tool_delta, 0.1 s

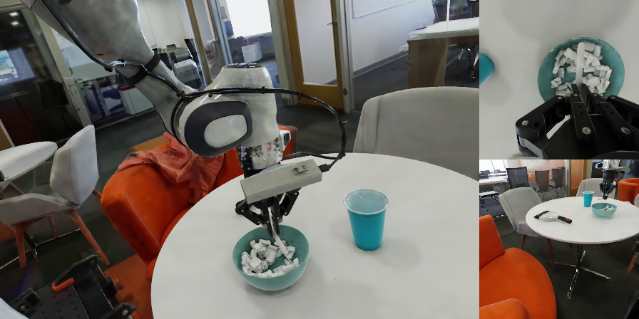R -18 411 534, -2 100 3, -97 -1 -25, 11. Camera 535, -9 40 91, 98 22 0

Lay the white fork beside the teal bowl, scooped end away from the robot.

R526484499498497527489
